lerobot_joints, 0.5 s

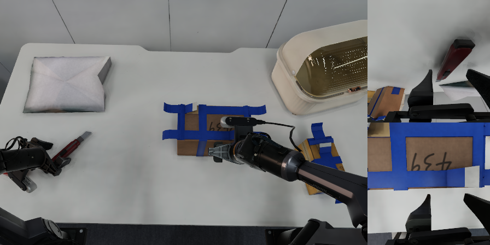R joints 42 85 -41 -26 40 62, 241 -168 125, 30 -1 -95, -3 -100 0, 81. L joints 40 110 -33 -76 31 -32, 269 391 28, 40 -31 -87, 61 80 0, 79. Camera -8 -8 845, 43 -2 -90, -1 -100 2
{"right_j1.pos": 41.8, "right_j2.pos": 85.1, "right_j3.pos": -41.0, "right_j4.pos": -25.8, "right_j5.pos": 39.7, "right_j6.pos": 62.4, "right_grip.pos": 81, "left_j1.pos": 39.8, "left_j2.pos": 110.1, "left_j3.pos": -33.1, "left_j4.pos": -75.7, "left_j5.pos": 31.2, "left_j6.pos": -32.0, "left_grip.pos": 80}

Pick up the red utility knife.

{"right_j1.pos": 41.8, "right_j2.pos": 85.1, "right_j3.pos": -41.0, "right_j4.pos": -25.8, "right_j5.pos": 39.7, "right_j6.pos": 62.4, "right_grip.pos": 80, "left_j1.pos": 39.8, "left_j2.pos": 113.9, "left_j3.pos": -32.4, "left_j4.pos": -82.9, "left_j5.pos": 30.3, "left_j6.pos": -23.9, "left_grip.pos": 79}
